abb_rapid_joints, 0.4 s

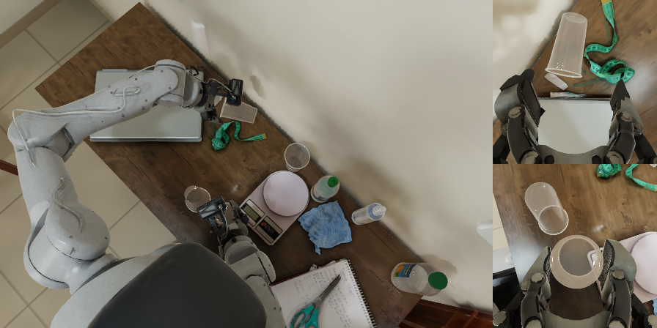R joints -70 -74 32 -120 -71 -7 66, 260 132 155, 26 68 -68, 95 -31 6, 58. L joints 52 -26 -51 -92 38 -31 -48, 476 360 143, 41 -25 -87, -75 -64 -17, 84. Camera 212 -5 1251, 17 17 -97, 70 -71 0
T_ROB_R: MoveAbsJ [-69.8,-74.2,32.2,-119.9,-71.4,-7.4,66.0], vmax, fine, tool0;
T_ROB_R: g_MoveTo 58.2;
T_ROB_L: MoveAbsJ [52.4,-26.0,-51.2,-92.0,37.6,-30.7,-48.0], vmax, fine, tool0;
T_ROB_L: g_MoveTo 84.2;

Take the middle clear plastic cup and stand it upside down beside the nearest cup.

T_ROB_R: MoveAbsJ [-70.8,-75.8,31.6,-118.0,-70.7,-6.3,67.2], vmax, fine, tool0;
T_ROB_R: g_MoveTo 40.1;
T_ROB_L: MoveAbsJ [53.3,-27.1,-49.3,-89.0,49.4,-34.6,-39.2], vmax, fine, tool0;
T_ROB_L: g_MoveTo 83.5;
